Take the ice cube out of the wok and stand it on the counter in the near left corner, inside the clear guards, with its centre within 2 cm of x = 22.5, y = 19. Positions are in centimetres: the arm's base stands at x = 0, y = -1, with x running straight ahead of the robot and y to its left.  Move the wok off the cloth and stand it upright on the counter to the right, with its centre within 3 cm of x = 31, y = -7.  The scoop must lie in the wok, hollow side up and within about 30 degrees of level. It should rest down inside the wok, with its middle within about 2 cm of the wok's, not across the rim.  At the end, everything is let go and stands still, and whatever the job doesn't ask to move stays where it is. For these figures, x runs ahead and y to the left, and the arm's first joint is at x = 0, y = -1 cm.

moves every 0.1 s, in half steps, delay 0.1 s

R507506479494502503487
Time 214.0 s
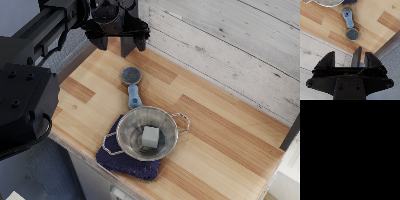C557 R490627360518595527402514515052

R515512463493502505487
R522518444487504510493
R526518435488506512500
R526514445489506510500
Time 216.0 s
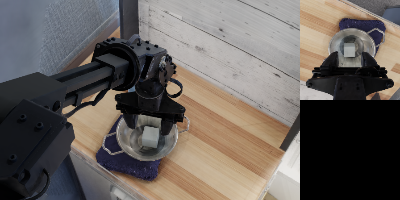C557 R500639329500600500403500523040

R503508504
R503506504
R500504502
hold
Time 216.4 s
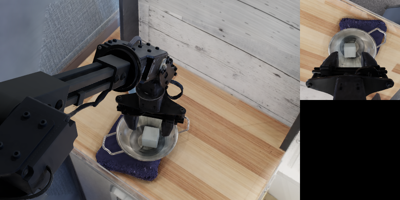C557 R500640329500600501403499523040

hold
hold
hold
R500514500
R500524500
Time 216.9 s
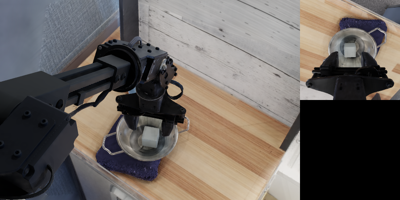C557 R500641329500600501403500523040

R498528498
R500520500
R500516500
R500516500
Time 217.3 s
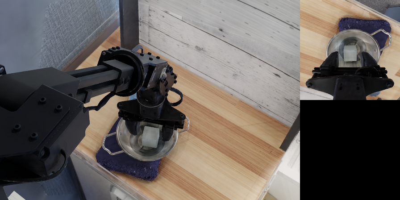C557 R500645329500600501403500523040

R500516500
R500514498
R500512498
R500510500
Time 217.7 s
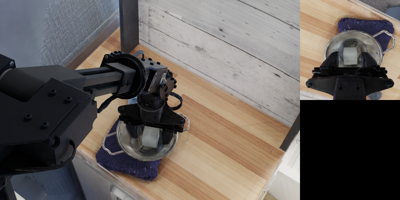C557 R500648329500600501403500523040

R500506500498500500460
R500502500498500500460
R500500500500500500476
R500500500500500500477
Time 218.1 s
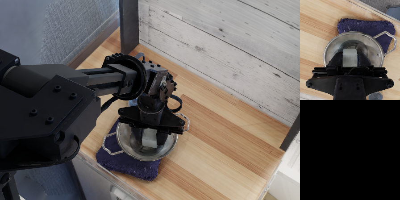C557 R500649329500600501403499523023

R500500500500500500477
R500498500500500500477
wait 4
R500476500
R498454502
R472442513500510500490
R449432526504518497490
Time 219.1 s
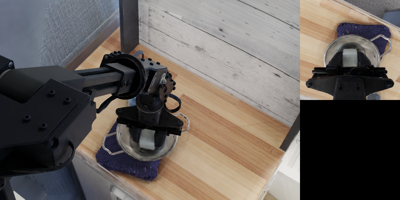C557 R499646328497600497403498526023

R435458534504514497490
R429486537504510497490
R426500534502510498490
R453500523
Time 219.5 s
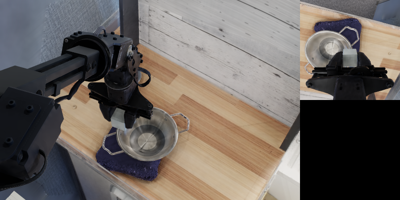C557 R487640333498600499409498541023

R453500522500502498490
R441502527500512498490
R430506533502510498490
R454506519
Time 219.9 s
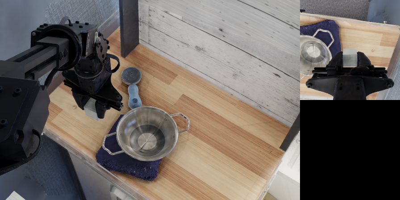C557 R476640338498600500413498550023

R454510519500502498490
R447514526502510498490
R449516524502506498490
R462524518502504498490
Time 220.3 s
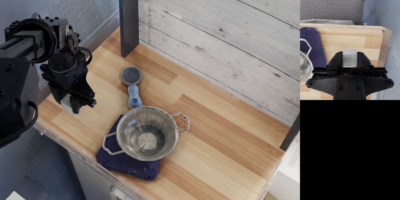C557 R467642341498600499417499556023

R476528514502504498490
R481528511500504498490
R485520510
R493518507
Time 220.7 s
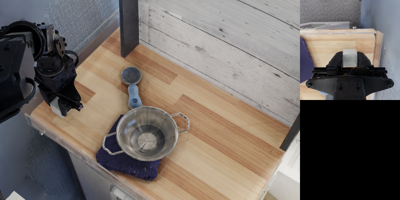C557 R462647343498600499420499560023

R495516507
R497514505
R496514503
R497510505
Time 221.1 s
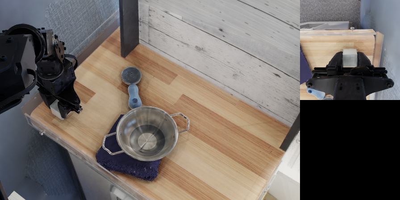C557 R462650344498600499420499560023

R496510503
R496512503
R498508502502498498514
R498504502500498498513
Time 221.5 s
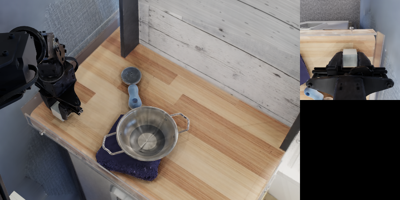C557 R462652345498600500420499560024

R498502502502498498511
hold
hold
R496498503
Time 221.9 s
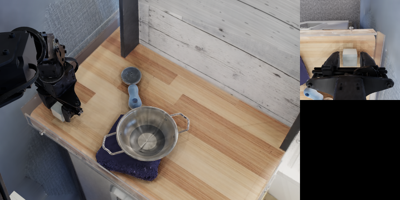C557 R462653345499600500420499560035

hold
hold
hold
hold
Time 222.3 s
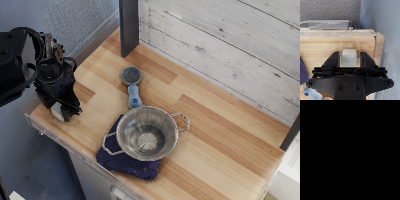C557 R461652345499600500420500559035

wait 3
R502476500
R502452500
R527436490490502489488
R551420490484504478488
R563442490484506478493
R573470489487506482500
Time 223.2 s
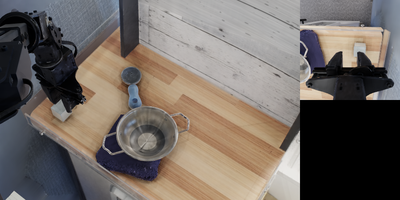C557 R467642342510599491420513558024

R571484485487506484500
R563490486490506485500
R550496486490506487500
R543498487491506491500
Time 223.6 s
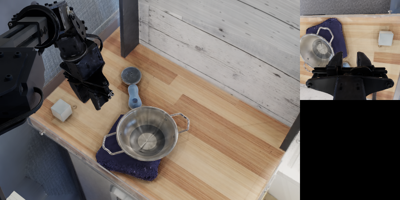C557 R479639340521596484424527559024

R535498489493504493500
R525496492495504495500
R517504493493502497500
R515508492493502497500
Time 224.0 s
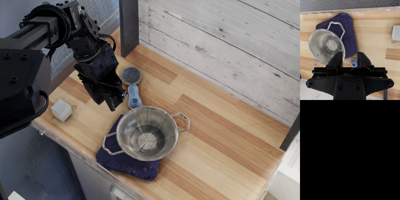C557 R484638339526595481426532559024

R515510492493502495500
R515510492493504495500
R515512490493504497500
R515512490495504497500
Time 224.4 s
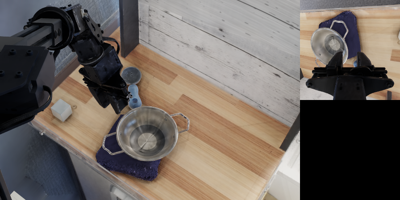C557 R486640338529593479427536558024

R511508492
R507504495
R505502495
R505502495
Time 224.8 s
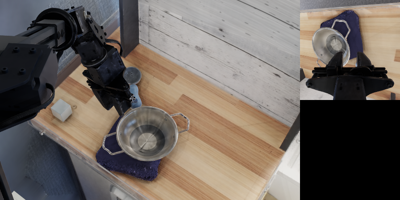C557 R487641338530593478428537558024

R505502495
R506502497
R504502497
hold
hold
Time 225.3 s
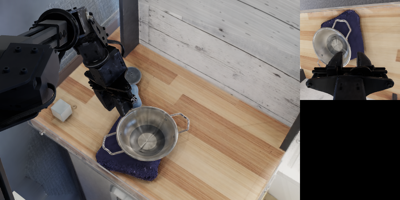C557 R488641338529593477428537559024

hold
R504512497
R507520495
R507522495
R503518493
R503516495
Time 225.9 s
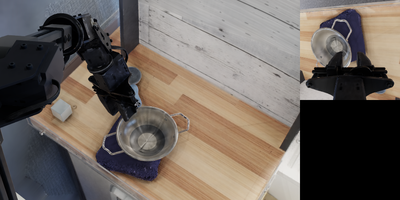C557 R489644337530593477428538559024

R503516495
R503516495
R502510498
R502508498
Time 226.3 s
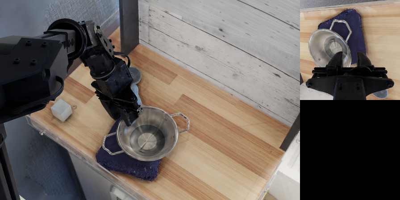C557 R490646336530593477428538559024

R504508497
R502508498500498500476
R500504498500498500476
R498502498500500500489
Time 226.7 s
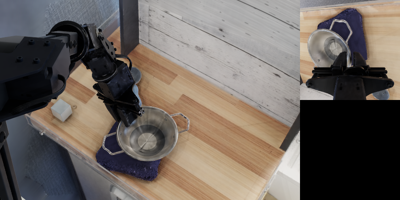C557 R491647336530592477428538559008

R498502500500500500495
R498502500500500500495
R498500498500500500495
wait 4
R504482499
R508462499
R533460493
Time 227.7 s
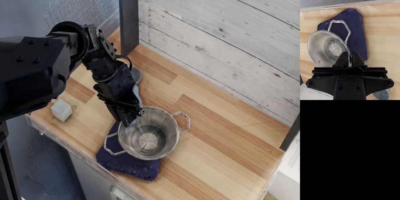C557 R491647336530592476428539558005

R559462489
R553472490
R557484487504504497495
R567490486
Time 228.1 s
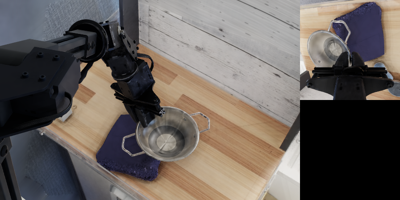C557 R499643333529592475428539558005

R565490486
R563498488506504499495
R560502493506502497495
R549504492
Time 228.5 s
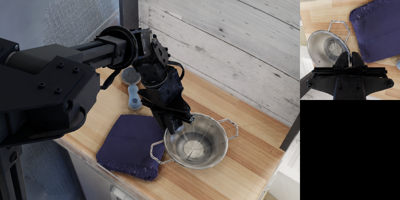C557 R510643330530592476429538559005

R536510498
R524520500
R520518501
R516510501
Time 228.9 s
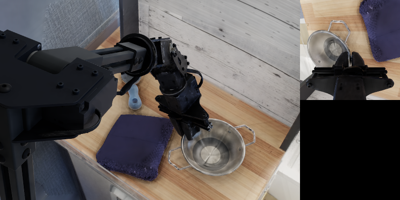C557 R516646329530592477430538560005

R510508502
R509510505
R507510505
R507510503
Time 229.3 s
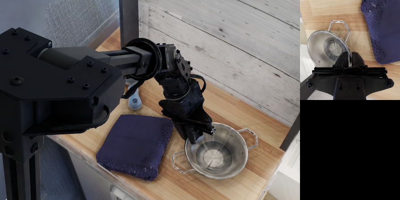C557 R517649329530592477429538559005

R507508503
R507508503
R505504503502500500515
R505500503502500500515
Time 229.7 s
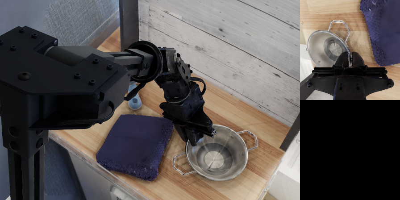C557 R518650329531592478429538559007

R504500501502500500511
R502498502
R505498503
R505498503
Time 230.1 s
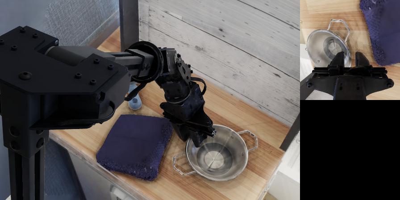C557 R518651329531593478429538559019

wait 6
R491480505
R484458513
R475450520501488506516
R468448529504474512516
R461460534506468513508
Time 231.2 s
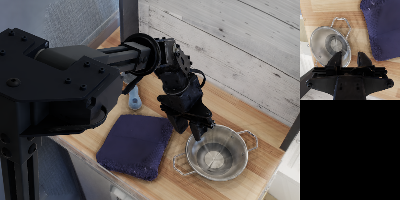C557 R516646331529593479424536555030

R457470537506468515500
R454484540504468516500
R454490542502468516500
R452496540503468518500
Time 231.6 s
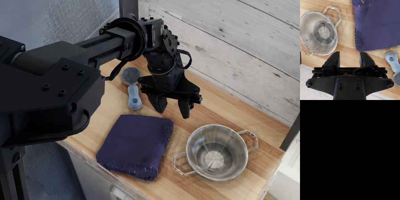C557 R509641338523597489410525537034

R452500540503468518500
R452502540502468516500
R454504540502468516500
R467504521500482510500
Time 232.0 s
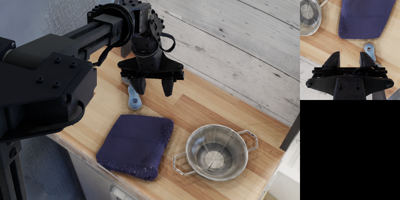C557 R501640347514599498402514515034

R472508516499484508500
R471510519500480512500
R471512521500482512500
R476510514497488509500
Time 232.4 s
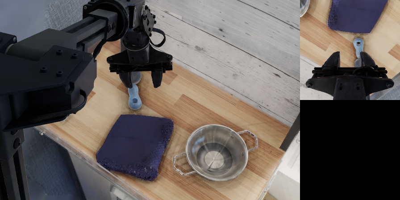C557 R497641351508600501400508502034

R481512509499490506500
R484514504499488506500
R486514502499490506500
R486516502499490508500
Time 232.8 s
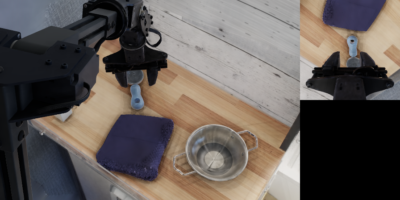C557 R495643353504600500400504494034

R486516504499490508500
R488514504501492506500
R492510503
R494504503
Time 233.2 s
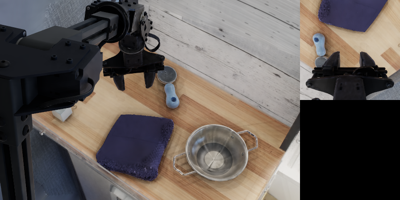C557 R493646353500600501401500488034

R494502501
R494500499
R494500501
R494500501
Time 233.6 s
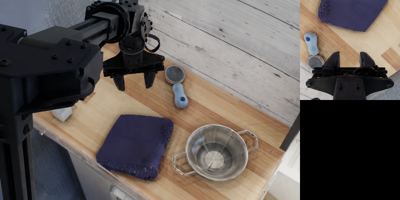C557 R493646353500600501401500488034

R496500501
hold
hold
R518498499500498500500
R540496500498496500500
